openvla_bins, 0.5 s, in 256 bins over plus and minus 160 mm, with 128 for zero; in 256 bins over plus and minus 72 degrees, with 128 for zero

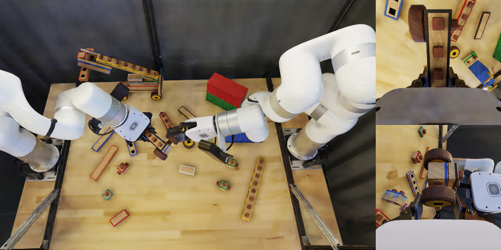R -49 37 845, -91 22 36, -42 -36 -84, 51. L -139 34 871, 44 38 81, 61 -79 4, 31. Camera 988, -2 -44 -90

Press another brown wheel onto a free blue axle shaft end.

125 134 127 128 128 128 115 128 128 128 128 128 128 55
